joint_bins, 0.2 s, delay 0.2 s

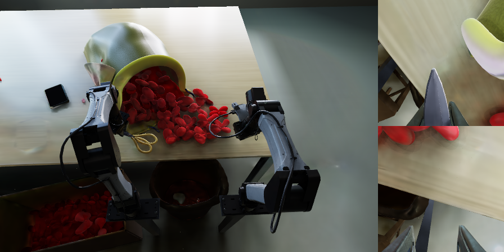R joints 0 70 64 -70 -4 -19, 240 -218 175, 24 8 -97, 32 -95 0, 38. L joints 11 97 80 -74 1 -52, 294 285 130, -2 -1 -100, 89 -45 -1, 17. Camera -189 17 898, 55 -3 -83, -4 -100 0

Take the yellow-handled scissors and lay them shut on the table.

103 129 129 129 126 122 98 145 138 136 129 127 142 0
